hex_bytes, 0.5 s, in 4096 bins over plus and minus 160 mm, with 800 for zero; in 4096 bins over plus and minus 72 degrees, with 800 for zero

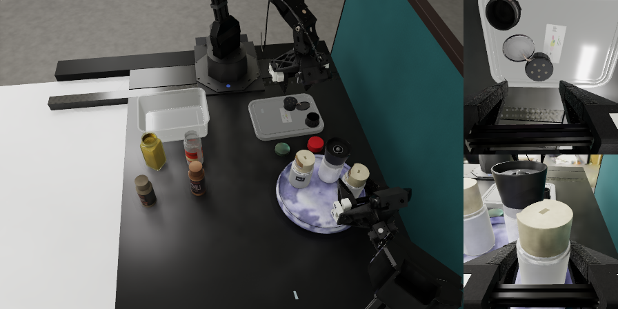R 286 749 470, -23 11 97, 97 -1 23, 49. L 179 727 761, 3 100 -3, -98 3 -20, 58. Camera 815, 0 81 59, 100 0 0

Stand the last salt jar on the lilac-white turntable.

805801806800800800E7180480380E7FE7FE7FF000
